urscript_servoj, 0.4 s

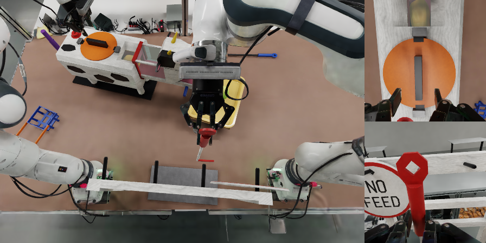R joints -20 0 77 -91 61 64 -102, 31 -36 601, -91 6 -41, 8 100 -4, 20. L joints -11 4 1 -90 -3 97 97, 583 441 434, 0 0 -100, -97 25 0, 51. Camera -85 10 1040, 35 2 -94, 0 -100 -2
servoj([-0.3573, 0.0078, 1.3405, -1.5930, 1.0609, 1.1150, -1.7721]) # right
rq_move(193) # right
servoj([-0.1931, 0.0675, 0.0257, -1.5742, -0.0482, 1.6961, 1.6942]) # left
rq_move(101) # left

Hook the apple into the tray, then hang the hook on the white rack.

servoj([-0.3675, -0.1478, 1.2806, -1.6596, 1.1446, 1.0777, -1.8444]) # right
rq_move(255) # right
rq_move(102) # left
